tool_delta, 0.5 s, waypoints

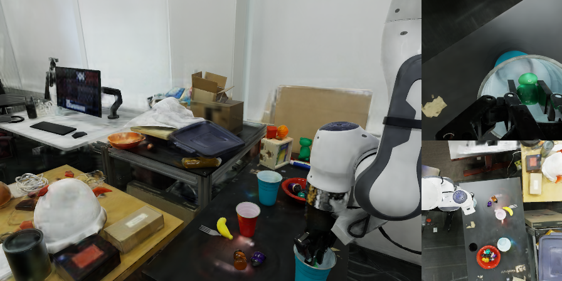R 257 490 473, 0 100 -2, -88 -1 -48, 28. Camera 588, 0 35 94, 100 -1 0

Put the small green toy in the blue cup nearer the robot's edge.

R497497502501499499472
